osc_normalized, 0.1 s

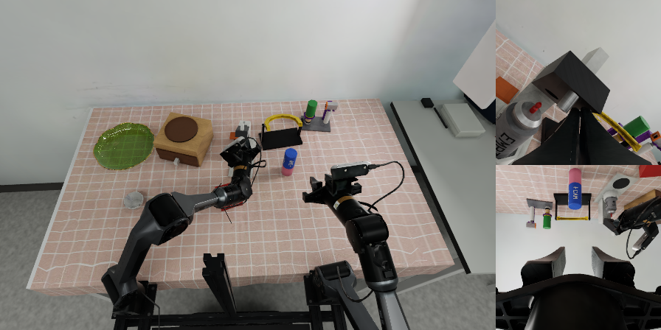R 206 -260 315, 83 12 -54, -14 99 0, 34. L 460 -75 171, 98 -16 -11, -3 -71 70, 0. Camera -158 -44 950, 55 -3 -83, -6 -100 0

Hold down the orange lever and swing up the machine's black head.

[0.000, 0.000, 0.000, 0.000, 0.000, 0.000, 0.31, 0.042, -0.009, 0.046, -0.004, -0.041, -0.001, 1.00]
